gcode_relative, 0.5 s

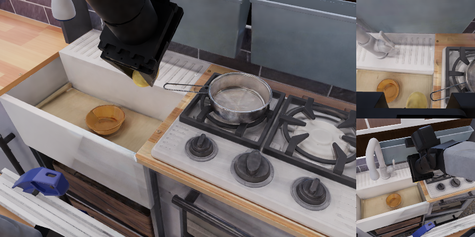R 301 83 74, 57 16 -81, 9 -99 -14, 27. Camera 11 -155 351, 61 37 -70, 50 -87 -3

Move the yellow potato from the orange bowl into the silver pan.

G91 G1 X17.9 Y-53.9 Z14.9 A-3.3 B-1.5 C-2.7 S21.2
